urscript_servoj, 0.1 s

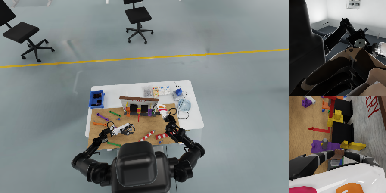R joints 30 -29 52 103 -91 2 -42, 468 -105 254, 23 70 -68, 96 -4 29, 15, tips -24 125 187, -26 164 194, -32 130 140, -50 131 137, -69 135 136. L joints -18 29 -39 -79 60 -33 -27, 277 55 253, -46 -86 24, 88 -48 -1, 16, tips 25 128 188, 26 166 193, 33 132 138, 50 134 137, 68 137 134. Camera 8 -25 1314, 49 -1 -87, -2 -100 0
servoj([0.5182, -0.4993, 0.9058, 1.7984, -1.5805, 0.0319, -0.7355]) # right
rq_move(216) # right
set_thumb([-0.024, 0.125, 0.187]) # right
set_index([-0.026, 0.164, 0.194]) # right
set_middle([-0.032, 0.130, 0.140]) # right
set_ring([-0.050, 0.131, 0.137]) # right
set_little([-0.069, 0.135, 0.136]) # right
servoj([-0.3193, 0.5002, -0.6866, -1.3781, 1.0406, -0.5838, -0.4656]) # left
rq_move(214) # left
set_thumb([0.025, 0.128, 0.188]) # left
set_index([0.026, 0.166, 0.193]) # left
set_middle([0.033, 0.132, 0.138]) # left
set_ring([0.050, 0.134, 0.137]) # left
set_little([0.068, 0.137, 0.134]) # left

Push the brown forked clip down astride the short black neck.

servoj([0.5411, -0.4588, 0.8876, 1.7663, -1.6046, 0.0206, -0.7551]) # right
rq_move(255) # right
rq_move(198) # left
set_index([0.025, 0.165, 0.193]) # left
